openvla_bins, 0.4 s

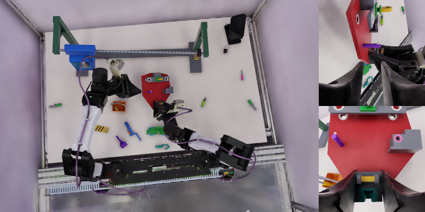R -2 -15 1280, -30 -89 35, 86 -10 49, 38. L -101 -70 1208, 78 -27 57, 61 11 -78, 27. Camera 1391, 1 -19 -98

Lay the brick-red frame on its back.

126 137 138 105 176 119 0 126 129 128 129 127 127 81
